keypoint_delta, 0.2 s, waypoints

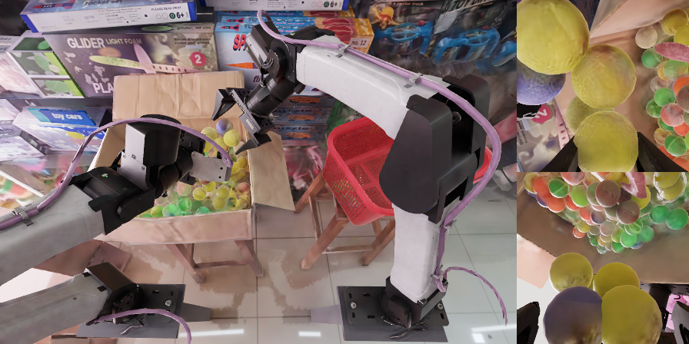R -70 413 353, -69 71 -16, 57 40 -72, 89. L -133 431 336, 22 53 82, -22 84 -49, 32. Camera 1421, -1 85 52, 100 1 0

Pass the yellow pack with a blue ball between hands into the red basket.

R497501501499498505504503499 L501498501504474515489528484
